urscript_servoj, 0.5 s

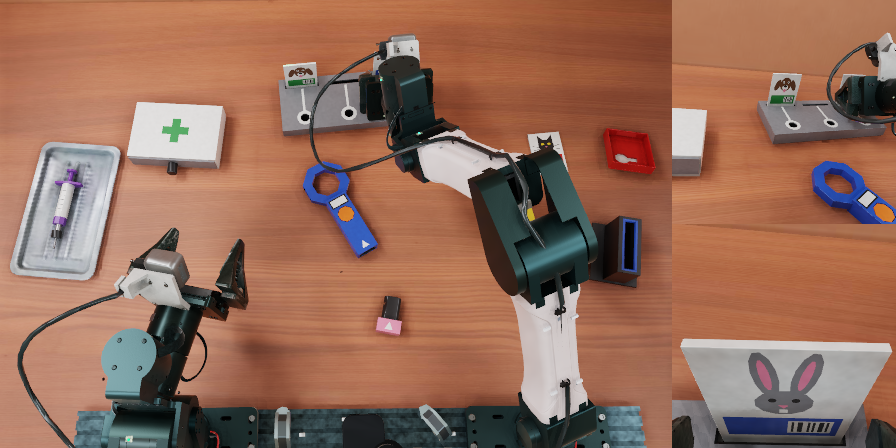R joints 23 132 82 18 15 9, 569 -59 49, 85 8 -52, 10 -100 0, 71. L joints -3 2 1 -5 12 -10, 237 205 179, 96 -25 -8, -23 -95 21, 96. Camera 22 29 897, 32 1 -95, -1 -100 -1
servoj([0.3973, 2.3086, 1.4246, 0.3143, 0.2532, 0.1530]) # right
rq_move(64) # right
servoj([-0.0532, 0.0352, 0.0252, -0.0807, 0.2172, -0.1787]) # left
rq_move(0) # left

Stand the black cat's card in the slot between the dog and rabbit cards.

servoj([0.3635, 2.0529, 1.2937, 0.1367, 0.2433, 0.1474]) # right
rq_move(62) # right
